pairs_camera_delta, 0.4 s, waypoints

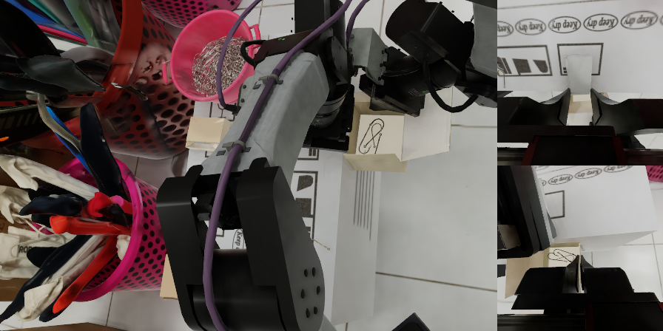R 198 -97 759, -52 13 84, 19 -95 26, 2. L 128 -52 729, 3 22 97, 13 -97 21, 42. Camera 697, -46 -21 -86

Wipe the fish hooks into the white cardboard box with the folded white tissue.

R: position x=-2 y=+0 z=+1 rotation rx=-0.4 ry=+0.0 rz=-0.1 grip=-2 | L: position x=-18 y=-3 z=-13 rotation rx=+0.3 ry=-0.2 rz=-0.4 grip=-42
